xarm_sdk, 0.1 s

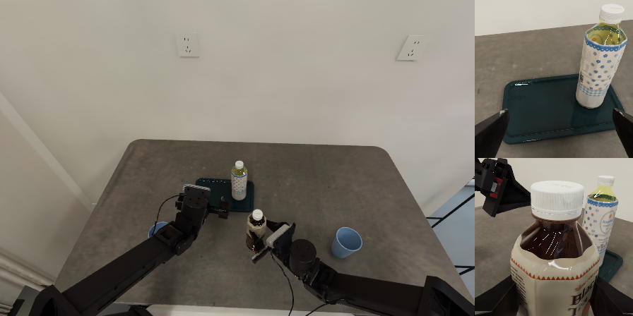R 279 -14 167, 74 64 -19, 65 -76 1, 51. L 367 150 189, 87 -16 -47, -18 -98 -1, 88. Camera -57 40 840, 68 2 -73, 4 -100 0
right.set_servo_cartesian([278.8, -13.6, 167.2, 178.4, -79.1, 42.3])
right.set_gripper_position(487)
left.set_servo_cartesian([367.2, 150.4, 188.8, -179.3, -62.2, -11.0])
left.set_gripper_position(842)

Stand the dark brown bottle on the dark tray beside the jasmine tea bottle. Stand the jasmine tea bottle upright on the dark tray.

right.set_servo_cartesian([301.3, 5.2, 172.3, 178.9, -80.1, 38.7])
right.set_gripper_position(109)
left.set_servo_cartesian([338.7, 175.4, 196.7, -178.7, -61.7, -12.4])
left.set_gripper_position(850)
